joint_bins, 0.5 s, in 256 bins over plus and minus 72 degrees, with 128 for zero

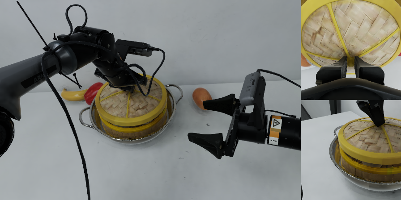R joints 6 92 -34 -70 -58 35, 315 -83 183, 43 87 -25, 89 -45 -1, 98. L joints -23 114 -101 1 51 -4, 477 101 153, 43 -14 -89, 34 94 1, 13. Camera 9 7 551, 72 5 -70, 1 -100 -7

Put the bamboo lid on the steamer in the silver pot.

128 128 128 128 128 128 251 128 129 131 128 124 128 0
